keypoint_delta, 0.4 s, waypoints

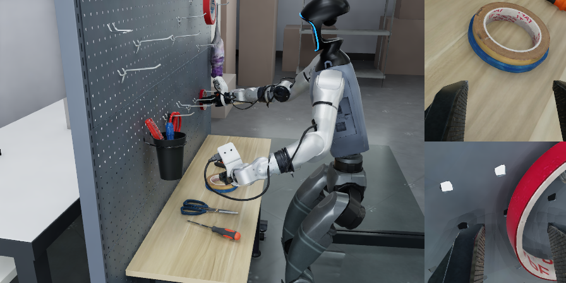R -40 453 1645, -89 20 40, 44 18 88, 31. L 47 540 1122, -22 41 88, 90 -25 34, 42. Camera 664, 0 36 93, 100 0 0

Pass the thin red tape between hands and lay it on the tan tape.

R500499500514506528486494472 L500500500504499502496501498
